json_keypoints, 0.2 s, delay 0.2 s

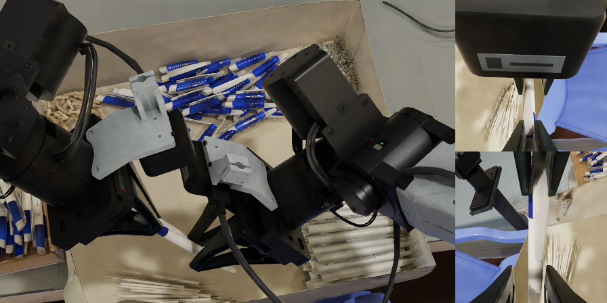R 243 -27 152, -23 86 -46, 91 3 -41, 24. L 271 15 202, -34 -53 -78, -90 -7 44, 8. Camera 122 -28 856, 29 -6 -96, -20 -98 0
{"right": {"points": [271.0, -130.5, 206.6, 222.9, -28.2, 160.8, 263.1, -26.7, 142.9]}, "left": {"points": [311.9, 78.7, 295.6, 258.2, 14.3, 208.6, 283.7, 16.2, 196.2]}}

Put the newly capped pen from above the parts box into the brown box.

{"right": {"points": [272.0, -132.4, 205.1, 225.2, -31.1, 155.9, 266.1, -30.5, 138.2]}, "left": {"points": [313.1, 79.6, 296.0, 263.2, 15.0, 207.5, 280.9, 16.9, 198.4]}}
